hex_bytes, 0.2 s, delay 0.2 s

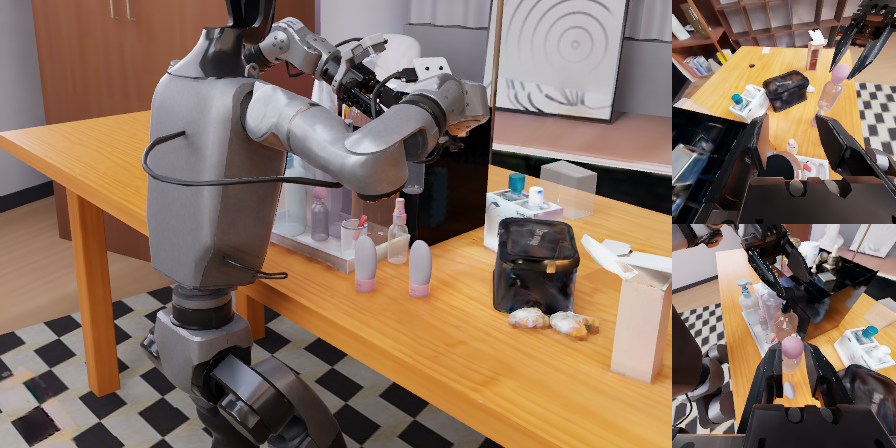R 119 287 1152, -23 44 87, 96 -1 26, 23. L 92 279 1270, 75 45 -48, -57 8 -82, 50. Camera 530, 0 35 94, 100 -1 0

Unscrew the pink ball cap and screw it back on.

79B7CB79D8387EC7D8DB280080080080080080060A
